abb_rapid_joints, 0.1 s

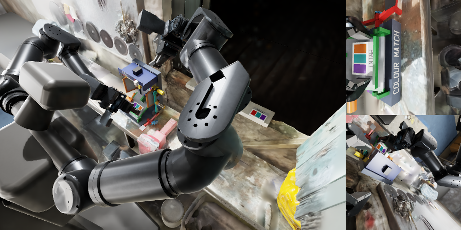R joints 43 -137 -62 -102 -66 -2 53, 433 -10 437, 2 75 -67, 76 42 50, 84. L joints 80 133 48 -138 -53 18 -69, 383 127 70, 56 1 -83, -1 100 1, 78. Camera 12 -461 824, 48 41 -77, 65 -76 0
T_ROB_R: MoveAbsJ [43.5,-136.5,-61.9,-101.5,-65.7,-2.2,53.5], vmax, fine, tool0;
T_ROB_R: g_MoveTo 84.2;
T_ROB_L: MoveAbsJ [79.9,132.8,48.0,-137.8,-53.1,18.2,-69.5], vmax, fine, tool0;
T_ROB_L: g_MoveTo 78.3;

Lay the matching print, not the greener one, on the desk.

T_ROB_R: g_MoveTo 85.4;
T_ROB_L: MoveAbsJ [79.9,132.8,48.0,-137.8,-53.1,18.1,-69.5], vmax, fine, tool0;
T_ROB_L: g_MoveTo 82.3;
